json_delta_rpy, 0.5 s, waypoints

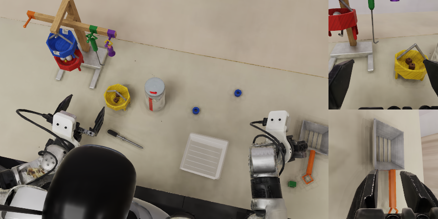R 305 -377 53, 47 -64 -61, -5 -71 70, 26. L 273 153 89, 98 -13 -14, -13 -99 -2, 82. Camera -22 -115 992, 34 8 -94, 24 -97 0

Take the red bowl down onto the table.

{"right": {"position": {"x": 0.0, "y": 0.2, "z": 0.0}, "grip": 0.31}, "left": {"position": {"x": 35.9, "y": 75.6, "z": 35.3}, "rotation": {"roll": -1.0, "pitch": -0.6, "yaw": 7.0}}}
